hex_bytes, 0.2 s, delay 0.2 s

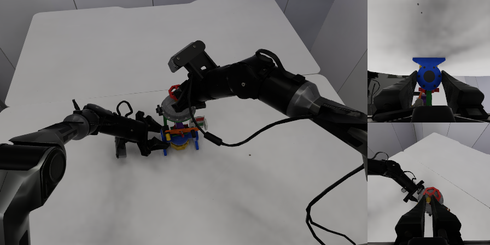R -7 437 421, -54 68 49, 66 -1 75, 9. L -64 644 429, 75 63 17, -22 0 98, 52. Camera 688, 0 80 60, 100 0 0

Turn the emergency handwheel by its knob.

809832804800800800FFF800800800800800800E44
